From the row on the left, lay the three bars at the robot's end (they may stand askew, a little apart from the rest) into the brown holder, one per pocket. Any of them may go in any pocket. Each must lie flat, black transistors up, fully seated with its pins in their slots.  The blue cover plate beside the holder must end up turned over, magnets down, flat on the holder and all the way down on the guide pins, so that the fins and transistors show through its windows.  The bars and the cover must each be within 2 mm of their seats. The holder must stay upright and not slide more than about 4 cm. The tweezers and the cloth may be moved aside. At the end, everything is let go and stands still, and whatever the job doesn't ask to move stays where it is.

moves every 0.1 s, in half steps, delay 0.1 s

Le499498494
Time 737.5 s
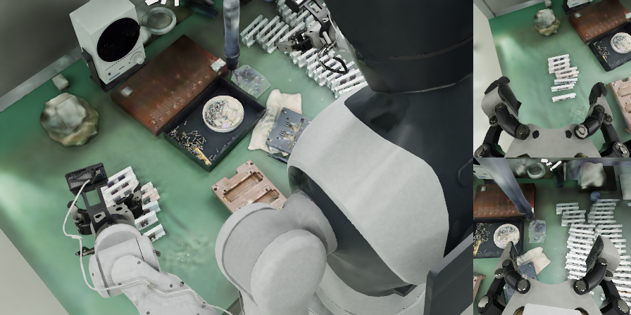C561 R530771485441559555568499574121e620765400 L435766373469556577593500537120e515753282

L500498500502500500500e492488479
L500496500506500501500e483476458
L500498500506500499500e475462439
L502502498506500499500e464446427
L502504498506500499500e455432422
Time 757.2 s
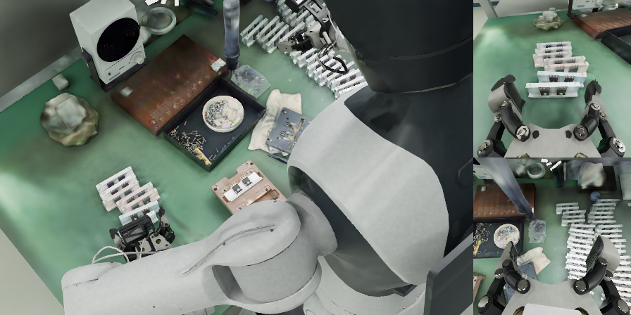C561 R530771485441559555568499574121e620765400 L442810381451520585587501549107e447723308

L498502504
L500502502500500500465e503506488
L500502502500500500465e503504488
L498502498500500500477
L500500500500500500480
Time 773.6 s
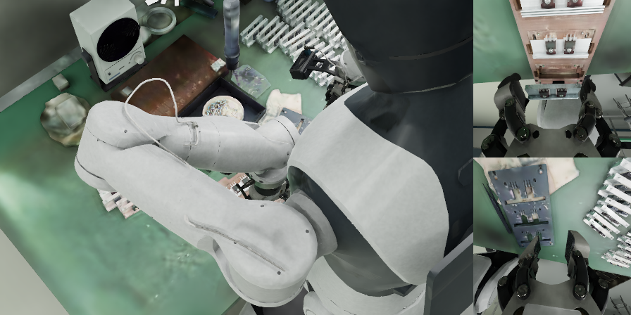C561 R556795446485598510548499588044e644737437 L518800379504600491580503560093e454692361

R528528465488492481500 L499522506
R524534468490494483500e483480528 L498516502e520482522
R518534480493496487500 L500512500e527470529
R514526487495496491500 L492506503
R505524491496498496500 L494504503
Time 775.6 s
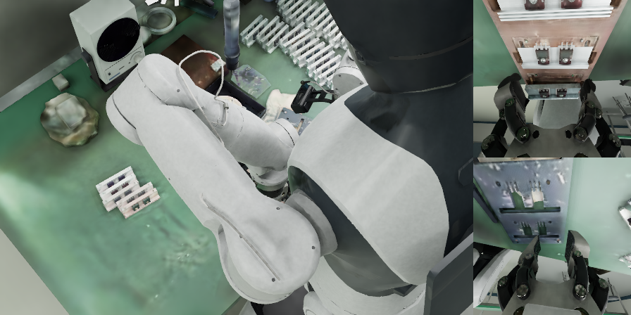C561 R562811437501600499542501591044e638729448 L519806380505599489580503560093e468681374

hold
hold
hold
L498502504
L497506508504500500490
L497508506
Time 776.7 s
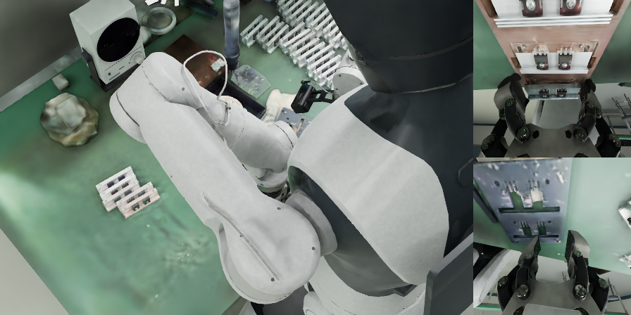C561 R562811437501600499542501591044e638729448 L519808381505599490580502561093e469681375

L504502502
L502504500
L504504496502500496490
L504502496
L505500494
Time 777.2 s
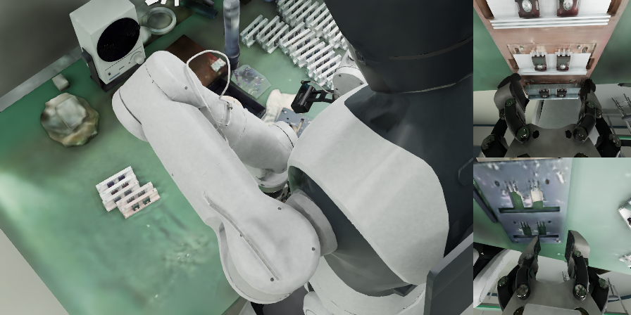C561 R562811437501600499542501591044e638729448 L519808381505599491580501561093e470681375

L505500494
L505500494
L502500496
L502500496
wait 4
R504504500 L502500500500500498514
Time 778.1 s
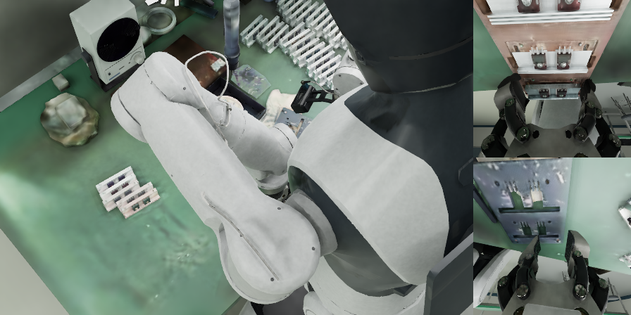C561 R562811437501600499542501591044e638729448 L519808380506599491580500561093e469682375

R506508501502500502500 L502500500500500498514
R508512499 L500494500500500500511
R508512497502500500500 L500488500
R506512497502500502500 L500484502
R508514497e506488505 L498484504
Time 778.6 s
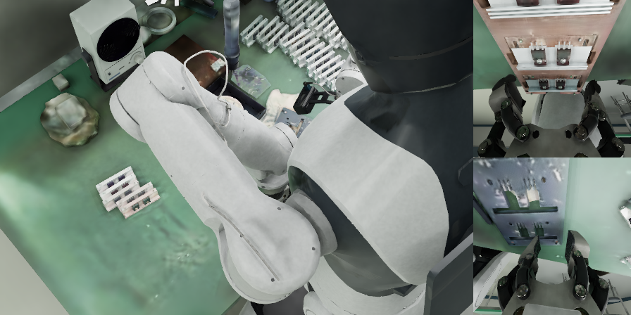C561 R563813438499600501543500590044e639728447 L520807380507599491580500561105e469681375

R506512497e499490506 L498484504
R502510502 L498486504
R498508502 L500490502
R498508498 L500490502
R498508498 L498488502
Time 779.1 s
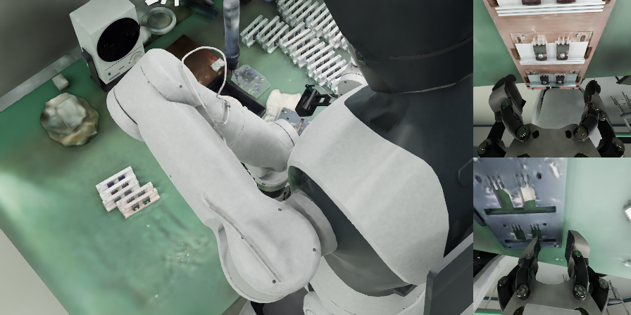C561 R565816438499600501543500590044e640727447 L520804380507599491580500561105e469678374

R498508498 L498490504
R496506496 L500494502
R496504496
R498502496502500500475
R498500498502500500475
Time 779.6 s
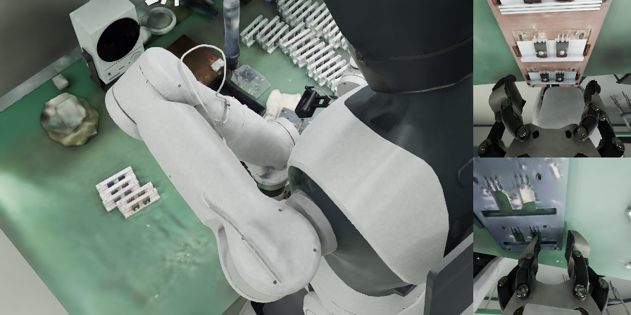C561 R565817438499600501543499590039e639728447 L520803380507599491580500561105e468677373

R498500496500498502484
R498500498500498502485
R498500498500500500485
R498500498500500500485
hold
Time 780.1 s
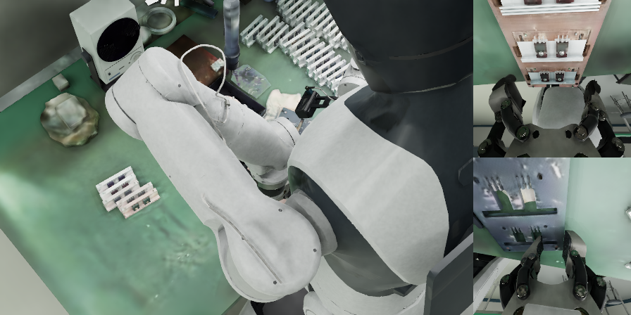C561 R564817438499600502543499590034e640728447 L520802380507599491580500561105e468676373

hold
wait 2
R498474498 L497474510509498493500
R498448498498500502490 L494448517516496486500
R484432496489502509490 L491452525522494480460
R475430493482504514490 L491468527527494477460
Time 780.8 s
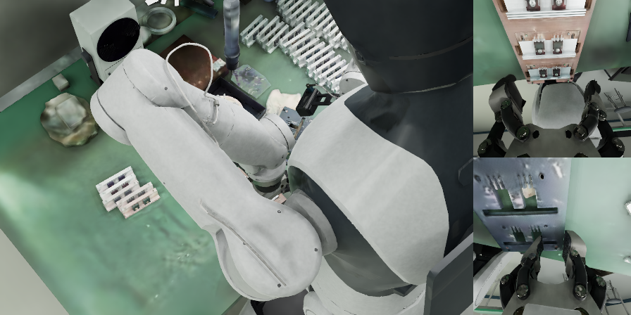C561 R564811436498600498543503590034e641726448 L519796383514599500578489561099e463673367

R467446488476504519490 L487480523525494475460
R463460486473504521490 L487486523525492475470e443512431
R466474484472506519490 L485490524525492475482e447522432
R466480484469506521490 L490492519523492474493
R468484484469506521490 L488494521525492475500
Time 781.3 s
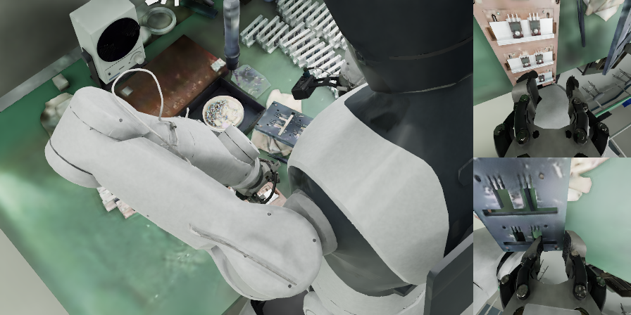C561 R555800429480594473543533584034e644722447 L517790392535590526569456558045e450673351

R468486484470506519490 L489494523525492475500
R466486480470504519490 L485494524523490474500
R464486480469504521490 L485494524525492475500
R464484478467506520490 L485496524525492475500
R466484480467506520490 L485496522523492474500
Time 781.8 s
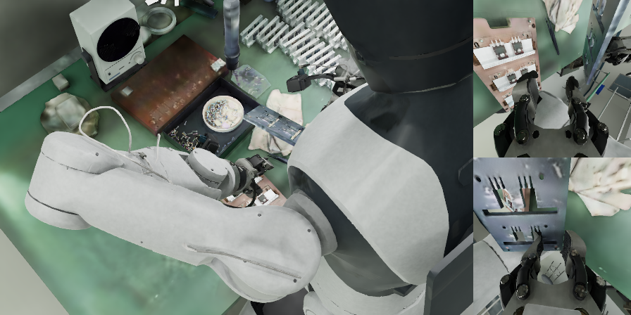C561 R546795423463577448537564568034e645723446 L514787399553570548552428546044e443680338

R464484478469504521490 L485496524525492477500e484552460
R464486478469506521490 L485496524525492477500e488556464
R462484478467506520490 L487494527525492475500
R464484478467504520490 L487494527525492475500
R464484478467504520490 L487496527525492475500
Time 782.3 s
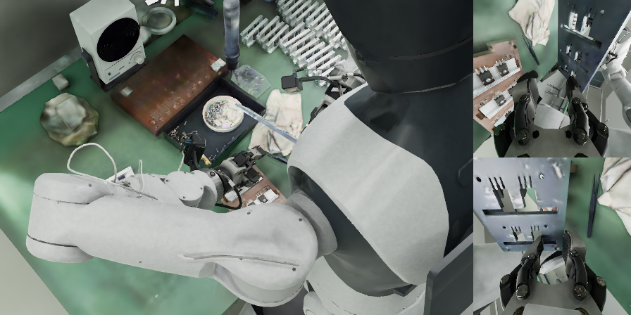C561 R537791416448550431525586544034e642730444 L511783406563542566531409529044e440692331

R465484476467504520490 L487496525525494475500
R465484476467504520490 L487498525525494475500
R463482476467504520490 L489496527527492475500e512576487
R477490487481504512490 L494502513514496485500e509556477
R481492490483502510490e484530480 L496508504
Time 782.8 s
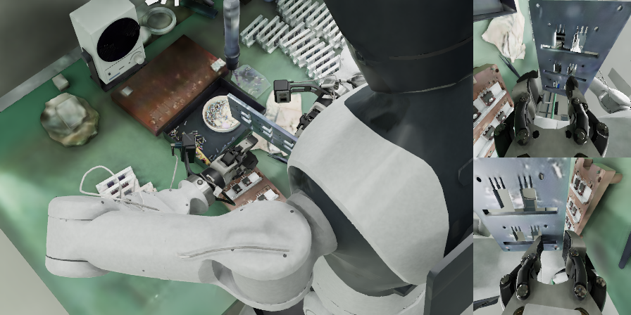C561 R528786410439519423509598517034e636740440 L509780412565511575509401508044e442707330

R479488490480502514490 L498502502
R476488485480504514490
R487494492489502507490 Le501516474
R489494495491502507490 Le501518470
R489490495489502509490
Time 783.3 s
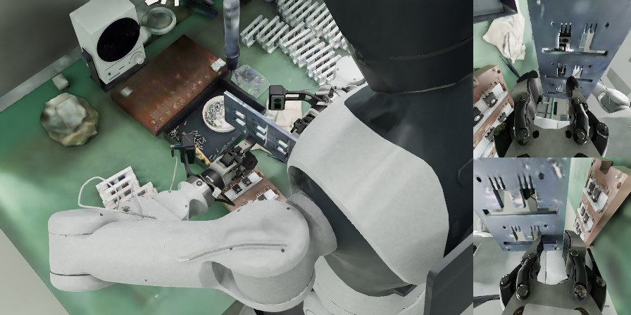C561 R524784407437503423501600503034e631746437 L508781413565511575508401507044e442710326

R489492493489502507490
R489492495491502507490
R489492495491500507490 Le503514474
R489492495491500507490 Le503516472
R491494495493502505490
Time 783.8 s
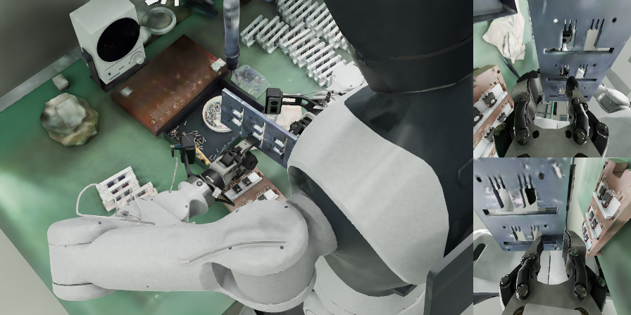C561 R521783405436492424495600494034e629749434 L508781413565510576507401507044e442712323

R494496497
hold
R500496502
R500496502
hold
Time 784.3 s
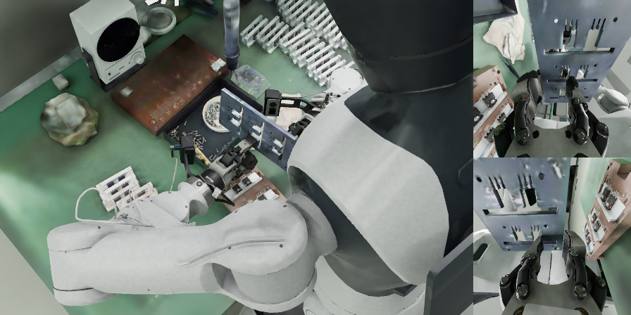C561 R520782405435490424494599492034e628750434 L508781413564510576507401507044e442713322

hold
hold
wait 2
L502502502500498502500
L505506507
L509506507502498500500
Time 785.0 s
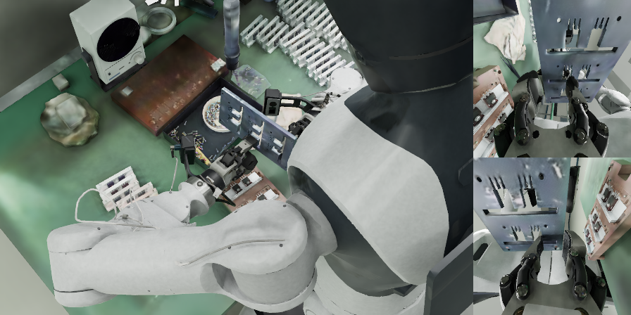C561 R520782405435490424494599492034e628750434 L508781413564511576508401507044e442713322

L509504509
L507504509e505514493
L503502508e503514488
L501502506
L503502508
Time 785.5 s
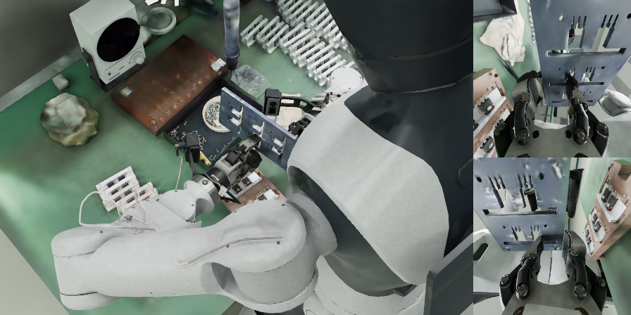C561 R520782405435490424494599492034e628750434 L511782415564510576508401507044e443716322

L503502506
L501500506
L500500504500498502474
L500500502500498502474e501504492
L500500500500500500483
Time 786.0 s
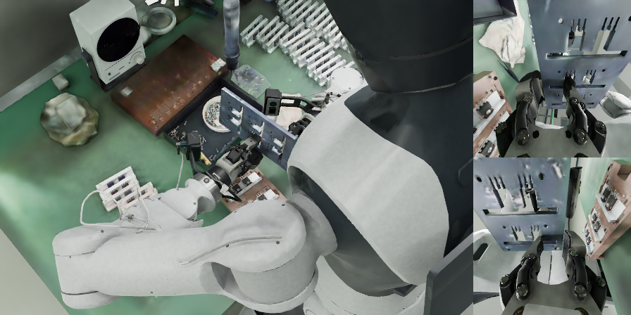C561 R521782405435490424494599492034e628750434 L511782416563511577509401507035e444717322

L500502500500500500483
L500502500500500500483
hold
hold
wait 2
R498500500500500500514
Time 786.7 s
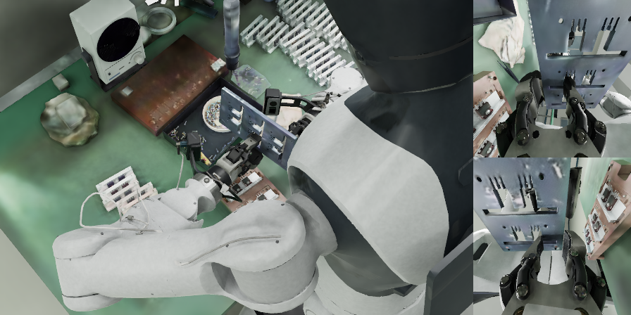C561 R521782405435490424494599492034e628750434 L511782416563510577508401506035e444717321

R498500500500500500511
R500500500500500500508
L500496500
L500496502
hold
R516504518
R532506536
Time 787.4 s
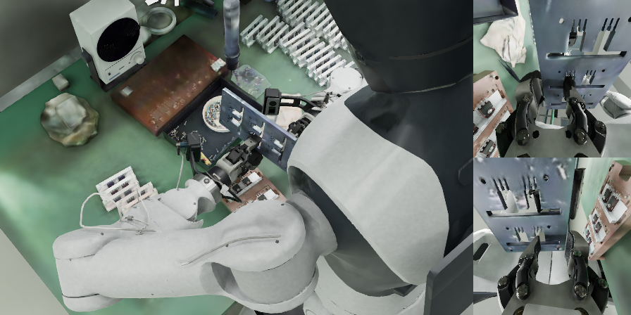C561 R521782405436489424493599492043e628750434 L511783416563511577509401507035e444717321

R542504553502500496500
R546498556505500494500
R528498537504500496500
R528492535507500493500 L501506492491502509490
R537480543509500489500 L502512484482502518490
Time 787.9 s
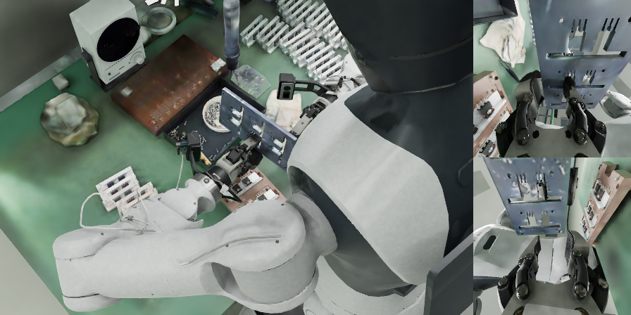C561 R530781415436492424496600494043e632745437 L511783416563513576510401508035e444717321

R539480547511502489500e535450528 L502504484486502517490e490476479
R537480545511500489500e531448526 L502502482486504517490e492478479
R543480545510498487500 L500506482482504518490
R538480541509500489500 L504502486486504515490
R537480543511500489500 L504504484486504517490
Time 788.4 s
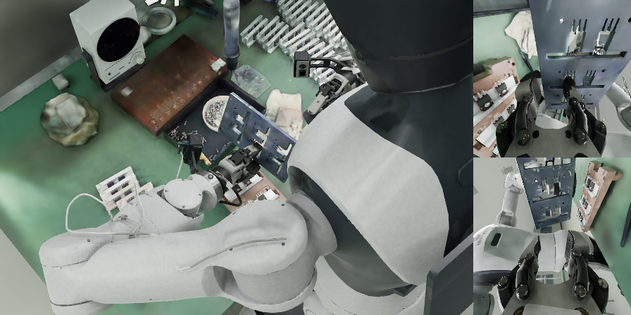C561 R539776426435505424506600502043e640734442 L511786411561535571526406523035e441710317

R543476547512500487500 L502510480482502520490
R535478544509500489500 L502504484484502516490
R518490522505500494500 L504506482482504518490
R505498507 L503512476477504524490
L503510476477504526490
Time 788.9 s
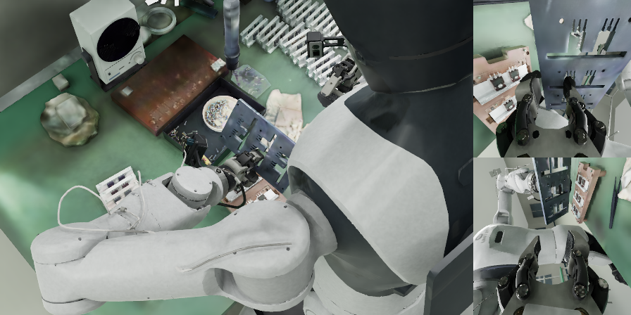C561 R546772435436515424513599508043e645726444 L511790407554557562543418538035e440705318

L505508476477506526490
Re499488508 L505508476477506526490
Re499486510 L505510476477506526490
L505510474477506526490
L505510476477506526490
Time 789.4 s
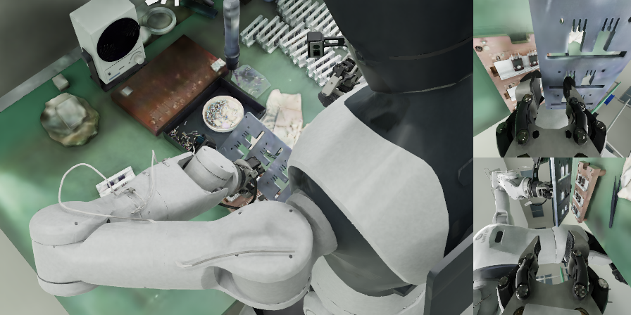C561 R546772435436515424514599508043e645725445 L511794400539581544561442553035e440700324

L504510478477506526490
L504510478477506526490
L504510478477506526490
L504510478477506526490
L503506490486504515490
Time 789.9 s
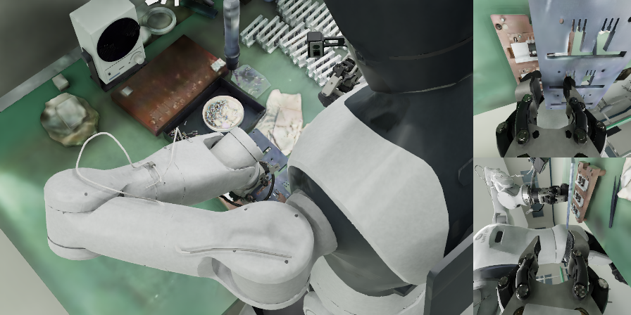C561 R546772435436515424514599508043e645725445 L511798393519596522574471561035e442700338

L503506492488504513490e518478554
L496510485484502518490e525472565
Re497490508 L493508487486506520490
Re497488510 L494506495493504511490
L499506494493502507490e518476536
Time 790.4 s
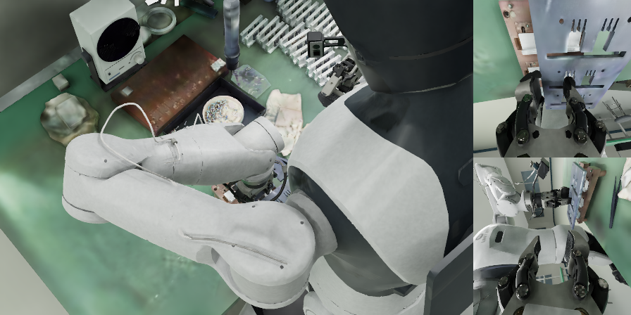C561 R546772435436515424514599508043e645724446 L512800389507599509578489561035e448697351

L497506492491500511490e525468547
L491504495492504513490
L493504495493504509490
L495506491493502509490e526474537
L496506496495500507490e530464540
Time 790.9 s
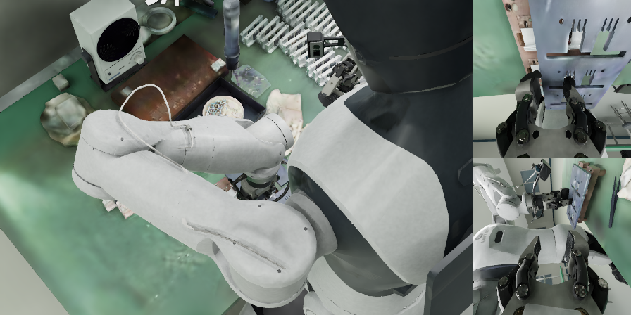C561 R546772435436515424514599508043e644723446 L512801387500600501579499561035e452694358

L490502499497502508490
L490502501497502506490
L494502499e509490509
L496500500e505490507
L494500499
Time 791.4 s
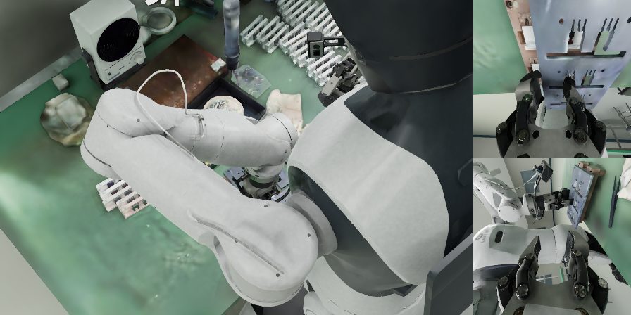C561 R546772435436515424514599508043e644723446 L512802387497600499580503560035e456689364

hold
hold
hold
hold
hold
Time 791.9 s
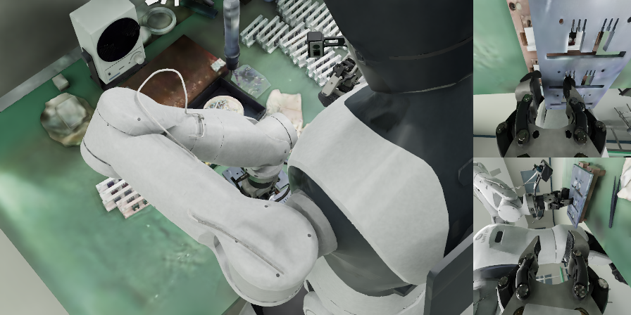C561 R546772435436515424514599508043e644723446 L511802387496600499580504560035e457688364

hold
L496502498
L493502495
L493502495e513470512
L493502493e520462518
L487502492502500502490
L489504493
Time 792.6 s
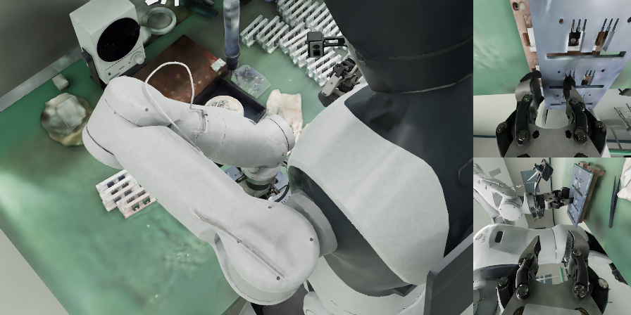C561 R546772435436515424514599508043e644723446 L510802386497600499580503560035e459684366

L491504491e517472512
L491504493e522464517
L487500494
L489502493
L493504491
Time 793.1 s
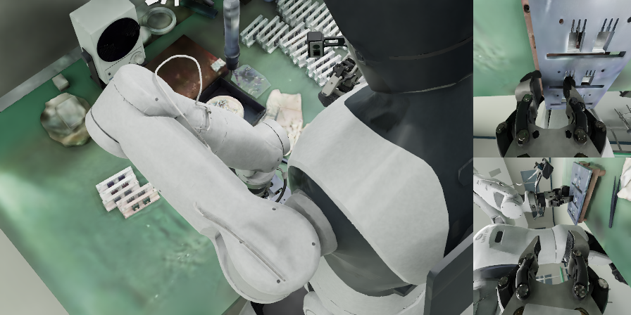C561 R546772435436515424514599508043e644723446 L507803384496600500579503561035e461679368

L493504491e511482505
L493502491500498498490e513480508
L487502492
L489504493
L496504496
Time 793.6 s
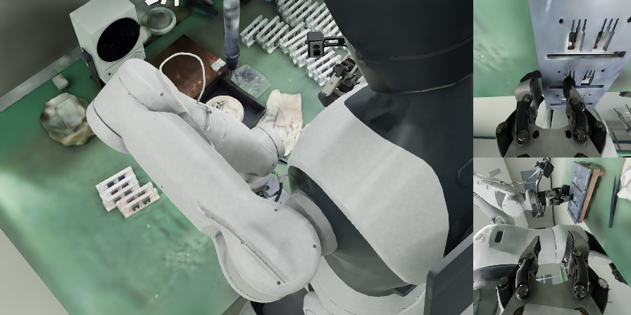C561 R546772435436515424514599508043e644723446 L505804383497600500579503561035e462677368

L500506498
L500506500
L500506500
L500504498
L500502496e507496507
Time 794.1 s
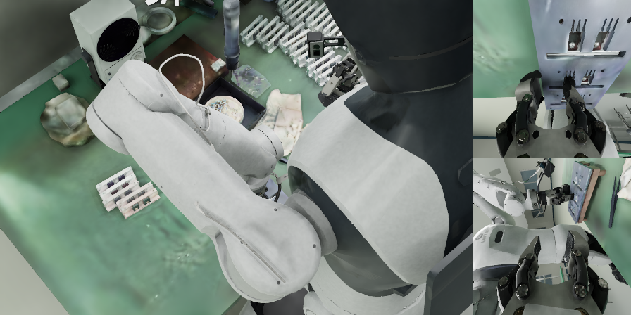C561 R546772435436515424514599508043e644723446 L505805382497600500579503561035e462678368

L501502494e507494505
L497500492
L499500494
L498502498
hold
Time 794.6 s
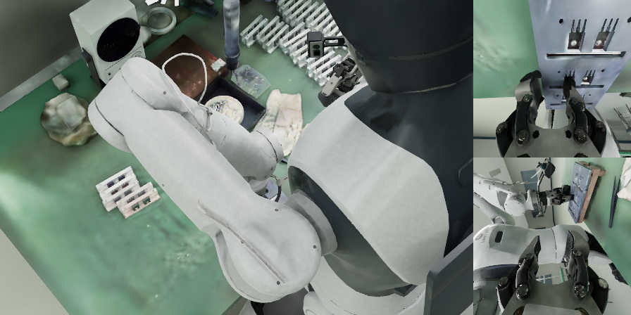C561 R546772435436515424514599508043e644723446 L505805381497600500579502561035e463677369

L498502500
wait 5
L498500500
L498500500500500500514
L498500500500500500509
L500500500500500500506
hold
hold
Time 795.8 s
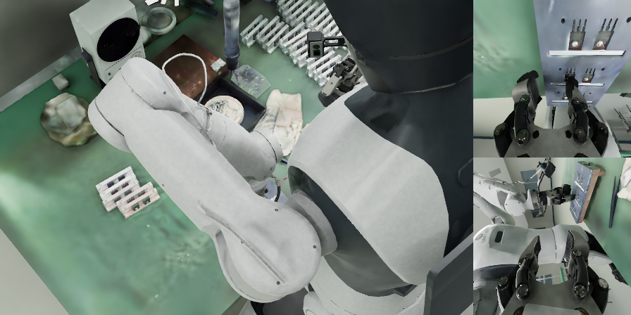C561 R546772435436515424514599508043e644723446 L505805381497600500579503561044e463677368

hold
L500484500
L500470500
L496460498
L493456493
L482454484
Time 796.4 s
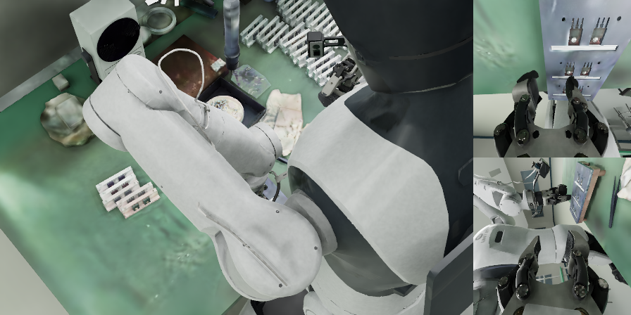C561 R546772435436515424514599508043e644723446 L504800381497600500579503561044e462672366

L472452477
L467452472
L467452472
L482472484
L493490495
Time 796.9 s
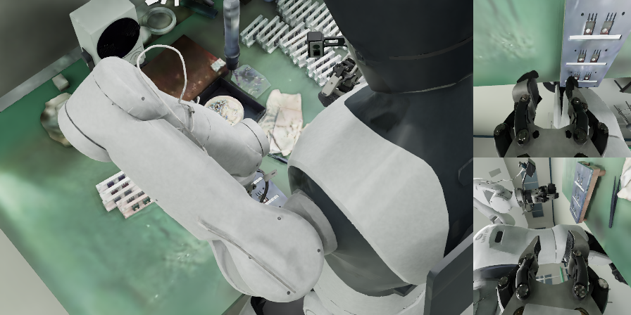C561 R546772435436515424514599508043e644723446 L497788376497600500579502561044e458661356

hold
hold
hold
hold
hold
